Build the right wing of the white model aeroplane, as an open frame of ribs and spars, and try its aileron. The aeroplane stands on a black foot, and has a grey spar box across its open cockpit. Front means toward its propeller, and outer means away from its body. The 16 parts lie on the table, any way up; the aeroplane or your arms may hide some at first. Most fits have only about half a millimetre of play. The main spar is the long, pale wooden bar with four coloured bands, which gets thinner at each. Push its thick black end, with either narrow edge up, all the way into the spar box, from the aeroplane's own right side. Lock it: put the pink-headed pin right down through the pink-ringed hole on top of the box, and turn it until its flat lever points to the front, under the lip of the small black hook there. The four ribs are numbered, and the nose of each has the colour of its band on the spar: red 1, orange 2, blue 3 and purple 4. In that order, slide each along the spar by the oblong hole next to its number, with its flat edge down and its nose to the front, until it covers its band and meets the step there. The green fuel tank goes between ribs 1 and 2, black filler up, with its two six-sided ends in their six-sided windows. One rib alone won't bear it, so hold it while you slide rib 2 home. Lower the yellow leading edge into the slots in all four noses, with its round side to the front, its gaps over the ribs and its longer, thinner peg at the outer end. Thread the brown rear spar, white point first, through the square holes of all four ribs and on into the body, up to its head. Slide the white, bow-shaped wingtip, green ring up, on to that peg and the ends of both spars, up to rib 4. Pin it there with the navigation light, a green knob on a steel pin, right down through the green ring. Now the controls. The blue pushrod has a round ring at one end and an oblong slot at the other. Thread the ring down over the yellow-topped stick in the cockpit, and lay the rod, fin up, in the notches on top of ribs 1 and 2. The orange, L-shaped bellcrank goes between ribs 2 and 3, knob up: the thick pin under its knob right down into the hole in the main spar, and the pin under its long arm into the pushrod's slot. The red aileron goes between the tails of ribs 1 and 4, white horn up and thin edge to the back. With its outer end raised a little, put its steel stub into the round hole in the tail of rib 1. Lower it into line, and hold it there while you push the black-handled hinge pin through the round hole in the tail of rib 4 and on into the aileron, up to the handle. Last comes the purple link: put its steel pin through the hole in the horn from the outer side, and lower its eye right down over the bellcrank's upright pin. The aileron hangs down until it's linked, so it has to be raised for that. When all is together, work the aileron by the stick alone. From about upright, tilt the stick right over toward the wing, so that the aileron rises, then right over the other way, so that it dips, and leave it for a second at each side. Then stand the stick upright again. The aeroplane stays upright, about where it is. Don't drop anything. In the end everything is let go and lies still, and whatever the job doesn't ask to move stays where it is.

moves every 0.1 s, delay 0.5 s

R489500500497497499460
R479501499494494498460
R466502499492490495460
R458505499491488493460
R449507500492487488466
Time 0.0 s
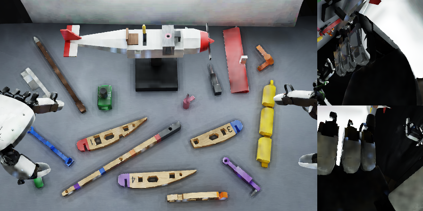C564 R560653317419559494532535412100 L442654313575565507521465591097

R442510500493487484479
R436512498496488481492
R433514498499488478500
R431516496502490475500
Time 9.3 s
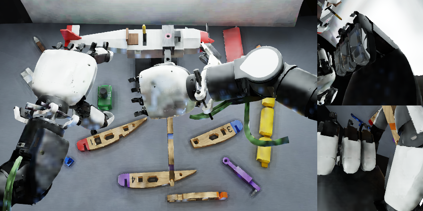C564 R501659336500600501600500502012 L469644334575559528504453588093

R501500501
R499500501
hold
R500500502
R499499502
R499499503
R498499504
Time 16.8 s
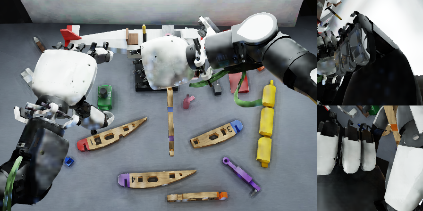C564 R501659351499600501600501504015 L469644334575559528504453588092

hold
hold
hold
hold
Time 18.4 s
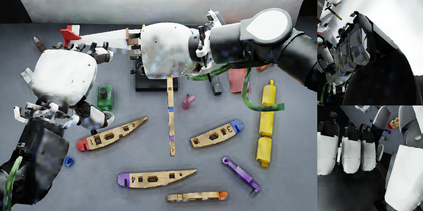C564 R501646348490599497598510485018 L469644334575559528504453588092

R510512494488532509500
R509517495489532507500
R508520496489531505500
R506522496490528505500
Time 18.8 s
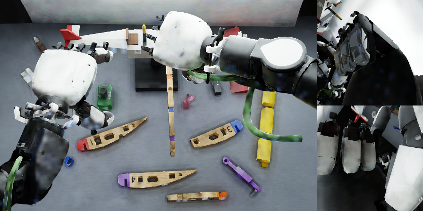C564 R506647347471595491579519442018 L469644334575559528504453588092

R503522496491525503500
R500519496493518501500
R497516496495514501500
R498512497497511501500
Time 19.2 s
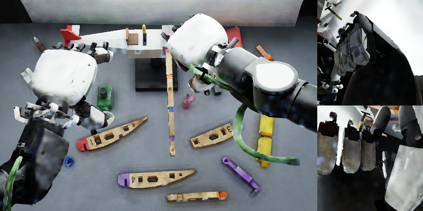C564 R511652346456590493542513410018 L469644334575559528504453588092

R499510497497508500500
R498506498498504500500
R497502499
R497500500
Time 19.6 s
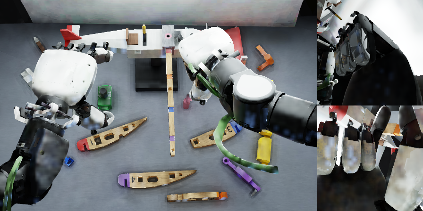C564 R514660345450587497511503401018 L469644334575559528504453588092

R498500500
R498500500
R498500500
hold
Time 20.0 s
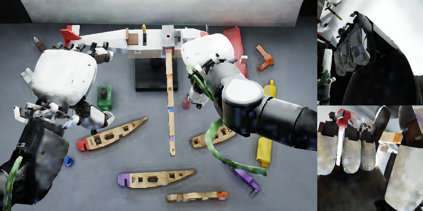C564 R514663344450587499502500400018 L469644334575559528504453588092

hold
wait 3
R498508500500500500504
R496516500
R496521499
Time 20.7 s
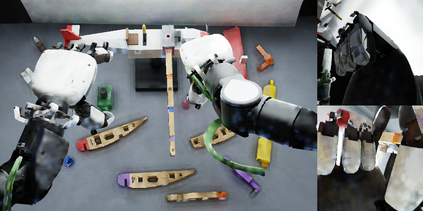C564 R514663344450587499501500400018 L469644334575559528504453588092

R495521498
R495517499
R496514500
R497510500
R498507499
R498504499
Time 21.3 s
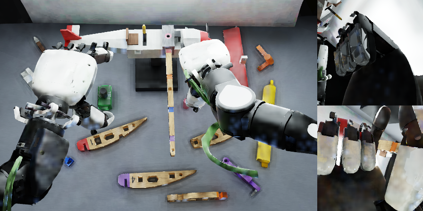C564 R513668344450586500500500400018 L469644334575559528504453588092

R499502500
hold
hold
hold
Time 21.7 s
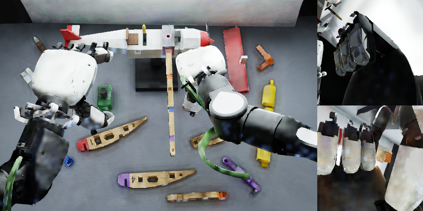C564 R512673344450587500500500400018 L469644334575559528504453588092

R500500499500499500481
R501500499500499500481
R501500500500500500491
hold
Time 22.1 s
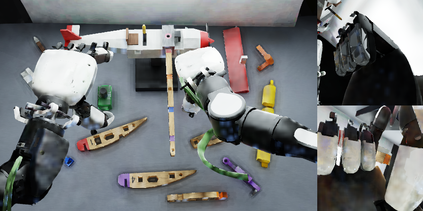C564 R512674344450587499501500400018 L469644334575559528504453588092

hold
hold
R500487500 L504498496503505501460
R500474500 L508496493505511502460
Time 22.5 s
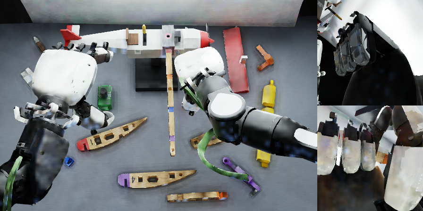C564 R511674344450587499501500400005 L469644334575559528504453588092

R500467500500500504500 L513494490507517504460
R502467500499501507500 L515492488509521505466
R508478492492503517500 L519488486513526506478
R511486485487505527500 L523486485515529507490
R517489483484506530500 L525486484515530507500
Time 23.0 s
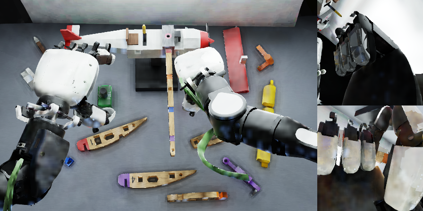C564 R511672343451587498502499400005 L471643333577558526508451587072

R521489485484507529500 L525487484515530506500
R520488486483508528500 L526486484516531506500
R519489485482508527500 L528487484516531506500
R515487484481508528500 L529487484516531505500
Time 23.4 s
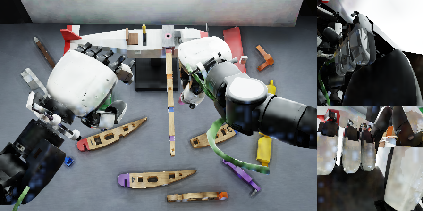C564 R509661341435576493501492400005 L480639327580559507537441572030

R514488483481507527500 L529487484515532505500
R513488484479507526500 L530486484515532505500
R511488483478507526500 L532486485515531504500
R508489482477505525500 L530488485513528503500
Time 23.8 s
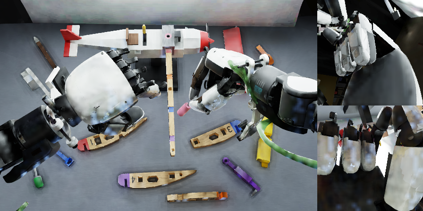C564 R513657333409538486500467406005 L490633319574566485566435536030

R506490481476504525500 L527490486511524503500
R505491480476503523500 L521493489509519502500
R505491481475504523500 L517494492507515501500
R502492480475503523500 L512496493504511502500
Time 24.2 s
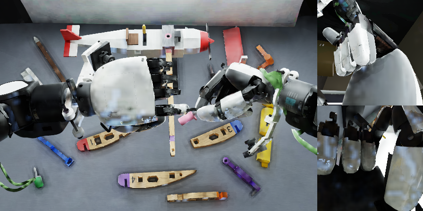C564 R516652326400496492509441420005 L501628312558575469577437492030

R501492480473502524500 L510496494503509502500
R500492480473501524500 L506498497502505500500
R500493480473500523500 L503500499
R499494480473500523500
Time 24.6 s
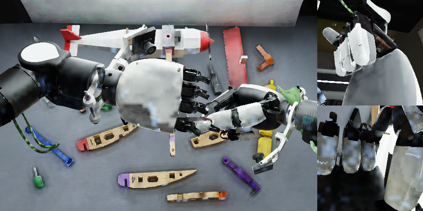C564 R518647319408462508528422444005 L509624308545582465572444460030

R498494480473500524500
R497494481472499524500
R497495481472498524500
R496495482475498522500
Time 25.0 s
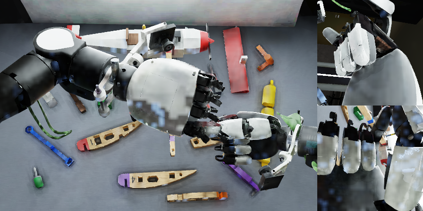C564 R520643312425441531553419473005 L512623306540584464569446451030

R496496484478499519500
R497497488484499515500
R498498491488499512500
R498499494491499509500
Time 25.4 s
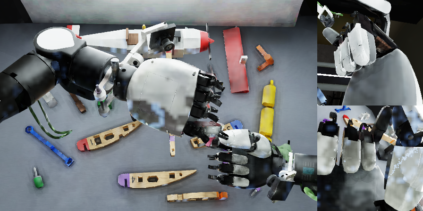C564 R521640307445438556576435502005 L512623306540584464569446451030

R498499495493499507500
R498499497496500504500
R499500498
hold
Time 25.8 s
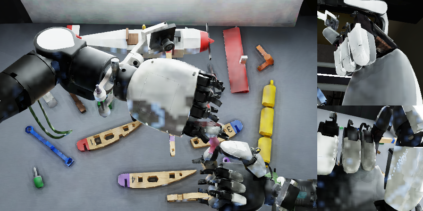C564 R520639302458445572589457518005 L512623306540584464569446451030

hold
hold
hold
L503507497500499501500
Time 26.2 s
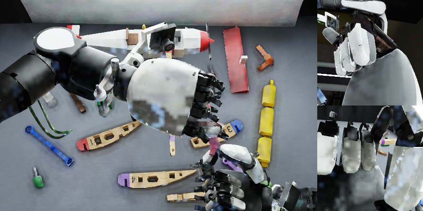C564 R520639301462448576591465522005 L512623306540584464569446451029

L506513493499499502500
L507515493498498503500
L508513492
L507510494
L505508494499499501500
L504506495
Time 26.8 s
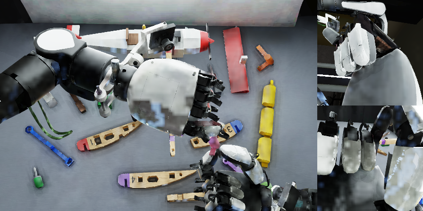C564 R520639301462448577591466522005 L513624306540584465570447452029

L503505496
L501503498
hold
hold
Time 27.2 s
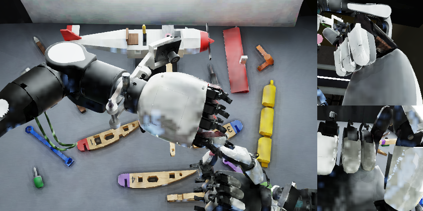C564 R520639301462448577591466522005 L515629304539585464571448453029

hold
L499500500500499501472
L498501500500499501472
L499500500500500500485
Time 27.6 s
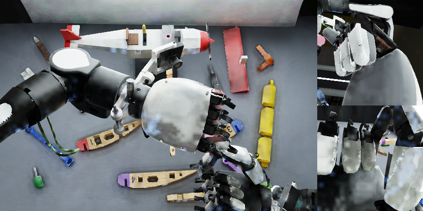C564 R520639301462448577591466522005 L516630303539585464572448454029

L499500500500500500490
L499500500500500500490
L499500500500500500490
R500499501500500500520
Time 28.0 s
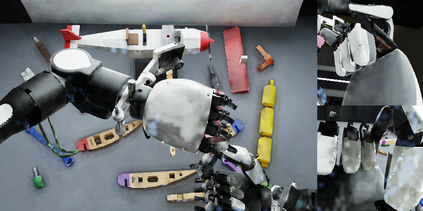C564 R520639301462448577592466522005 L516630303539585464572448454016

R500499501500500499520
R500499501501500499512
R500499501501500500509
R501499501500500500507
R501500501500500500505
R500500501500500500505
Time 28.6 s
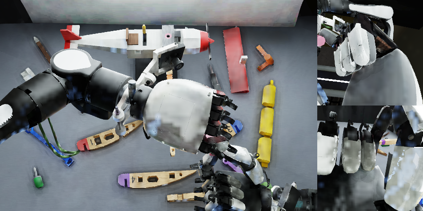C564 R520639300462448577592466522007 L516630303539585464572448454014

R505506491500500500540 L498500513501496503491
R509513482500500500540 L495500525502491505491
R510516485504499495540 L493501539503486508491
R507514492507498490540 L491501549504482510491
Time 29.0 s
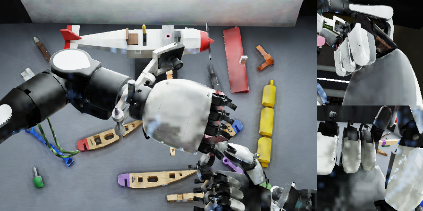C564 R520638300462448577592466522014 L516630303539585464572448454014

R506508507515497483540 L488502560505478512491
R506504518521497477535 L487502566505476514491
R508502527525498474524 L486502570506475514491
R509502529526498474515 L490502569507475514491
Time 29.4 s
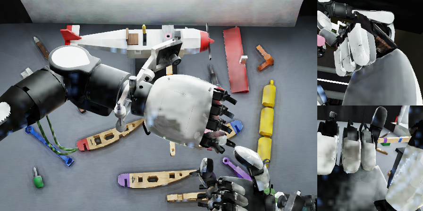C564 R522640298463447576592466521036 L516631305536587466576451457014

R509503529527498474509 L491502567506476514491
R509503529527498474507 L493502567506477514491
R508503529526499475505 L496501559506480512491
R508503529527499476500 L499500551505483511491
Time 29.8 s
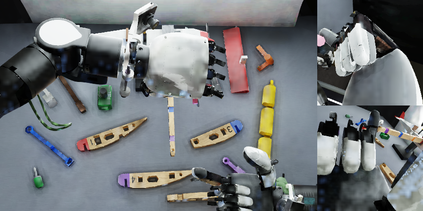C564 R522645297445443561579441516079 L509633331527595481594470484014

R508503530527499476500 L502505536503488508491
R507503531527499476500 L504509526503492506491
R506503531528500477500 L505513514501496503491
R506503531528500477500 L506515506500498502491
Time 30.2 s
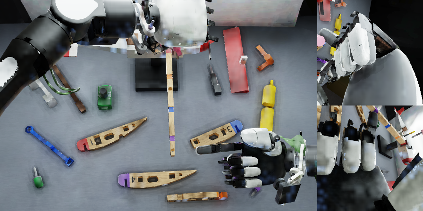C564 R524647305426446540557418496087 L503635354513599492599488512014

R506503530526500478500 L505510501
R505503530527499477500 L505503500
R504504530527499477500 L503500500
R502505529527499478500 L503499500
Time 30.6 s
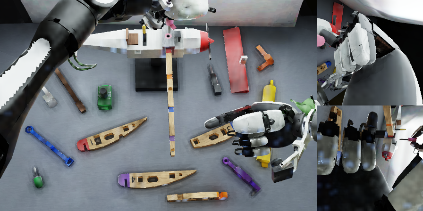C564 R526650318408466517524412459087 L500637371501600500595499532014

R501505528526499478500 L503499500
R501505528527498478500 L503499500
R499505527527498478500 L503499500
R498506527527498477500 L502499500
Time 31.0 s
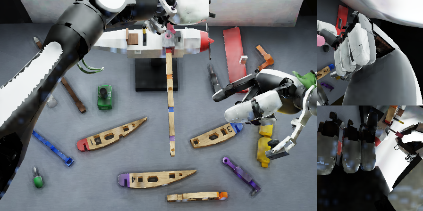C564 R528652329400494507499431428087 L500641372499600499595501533014

R498507527526499477500 L502500500
R498508527526499478500 L502500499
R497508523523499481500
R497508519519499483500
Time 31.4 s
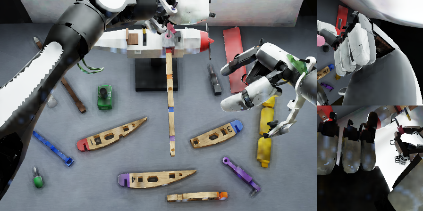C564 R531654341403524509483465408087 L500641372499600499594501533014

R497506514515500488500
R497505511512500491500
R497505507508500493500
R497504506506500495500
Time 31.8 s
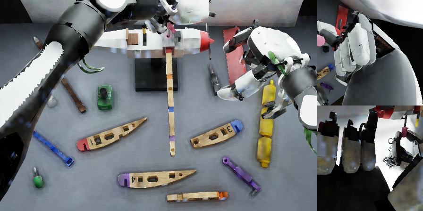C564 R532656352415548521481508402087 L500641372499600499594501533014

R497503503504499498500
R498503500
R500502499
hold
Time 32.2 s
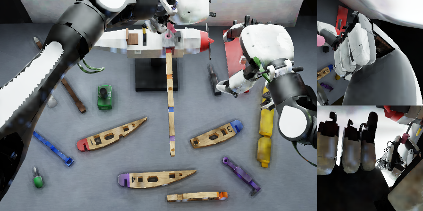C564 R532658358424557532484531406087 L500641372499600499594501533014

hold
hold
L499497501499501499491
L498494501498502499491
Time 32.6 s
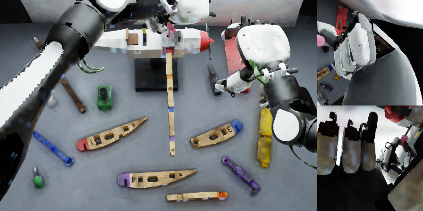C564 R532659359426557534486536408087 L500641372499600499594501533014

L500495500
L501497500
hold
hold
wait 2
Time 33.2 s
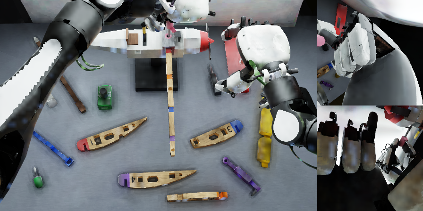C564 R532659359425557534486536408087 L500640372500600498595501532014

L500501499
L499501499
L497502500
L497502501
L498502501
L498502501500499500491
L499503500
L499503500
L499504500
L499504500
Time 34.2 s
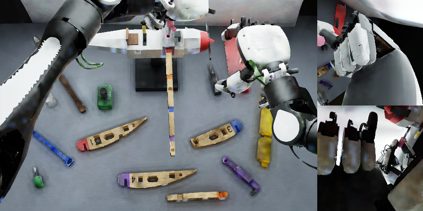C564 R532659359425557534486536408087 L500639372501600498595500531014

L498504500
L499504500
L499504501
L499504501
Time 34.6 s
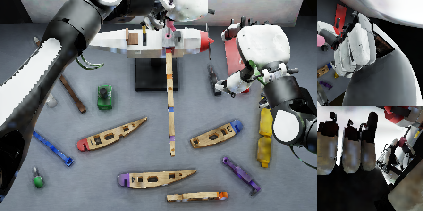C564 R532659359425557534486536408087 L500640372501600498595500532014

L500504500
L500504499
L500503499
L500503499
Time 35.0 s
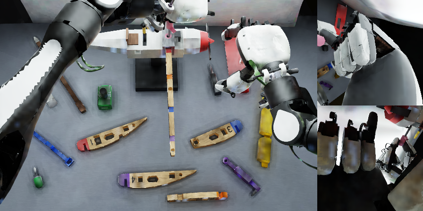C564 R532659359425557534486536408087 L500641372501600498595500532014

L500503500
L500502500
L500502500
L501502499
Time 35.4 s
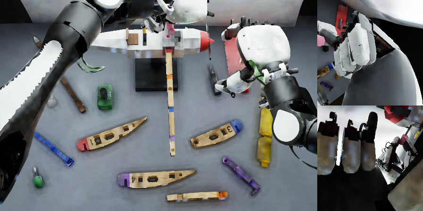C564 R532659359425557534486536408087 L500642372501600498595500532014

hold
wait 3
L500502500
L500505500499500499491
L501507500
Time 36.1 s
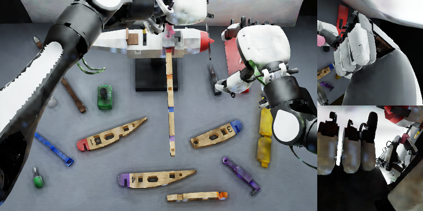C564 R532659359425557534486536408087 L500642372500600498595500532014

L501508500
L501508500
L501507500
L501507499
L502507499
L501507499
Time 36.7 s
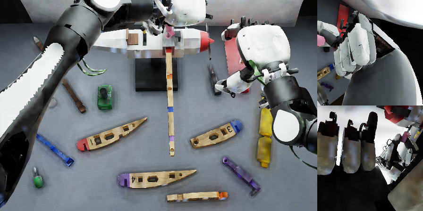C564 R532659359425557534486536408087 L500644372501600497595500532014

L501507500
L502506499
L502506499
L502506499
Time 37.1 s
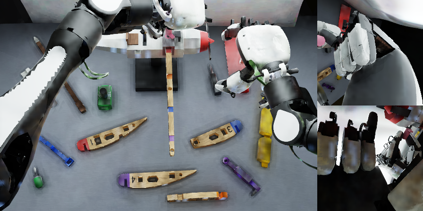C564 R532659359425557534486536408087 L500646372502600497595499532014

L502506499
L502506499
L502506499
L502506499
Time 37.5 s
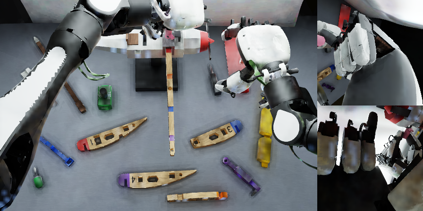C564 R532659359425557534486536408087 L500647372503600497595499532014

L502506499
L502506499
L502506499
L502506499
L502506499
L502506499
L502506499
L501506499
L502501499501500501491
L501497500
L499497501
L500498501
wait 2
L499502500
L500503500
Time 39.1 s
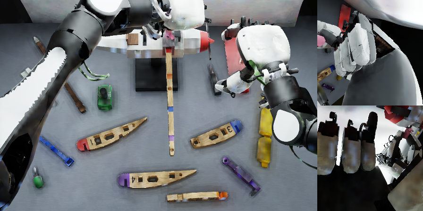C564 R532659359425557534486536408087 L500647372502600497595499532014

L498503501
L496504501
L499505501
L502506500
L503506499
L502507499
L502507499
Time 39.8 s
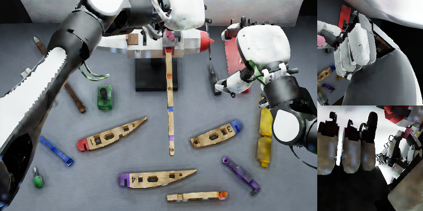C564 R532659359425557534486536408087 L500647372502600497595499532014

L502507499
L502507499
L502507499
L502507499
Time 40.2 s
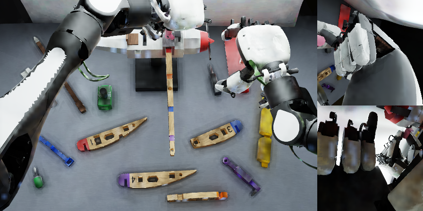C564 R532659359425557534486536408087 L500647372503600497595498532014

L502507499
L502507499
L502507499
L503506499
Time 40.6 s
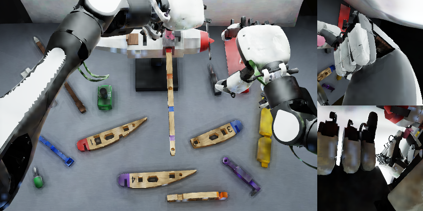C564 R532659359425557534486536408087 L500647372503600497595498532014

L503506499
L503506499
L503507499
L503507499
L502502499501500500491
L502497499
L499498501
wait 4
L499501499
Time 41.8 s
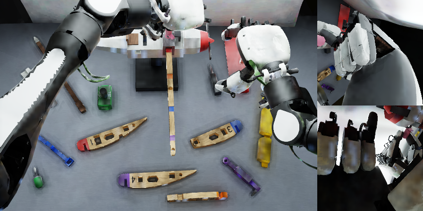C564 R532659359425557534486536408087 L500647372503600498595498532014

L499503499
L499503501
L499504503
L501505500
L502506497
L502506498
